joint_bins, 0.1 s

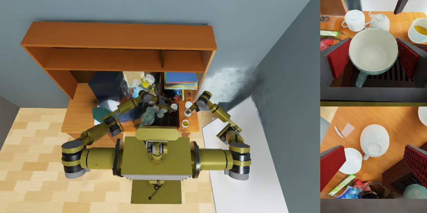R joints -59 72 -139 103 34 -97 12, 491 -285 82, 15 14 -98, -68 74 0, 79. L joints -131 -106 148 -54 -56 50 42, 509 -145 105, 5 -75 -66, -100 -5 -1, 59. Camera -143 2 1349, 47 -2 -88, 1 -100 2

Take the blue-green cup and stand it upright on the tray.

125 130 126 122 124 135 126 245 127 126 126 134 126 127 133 163
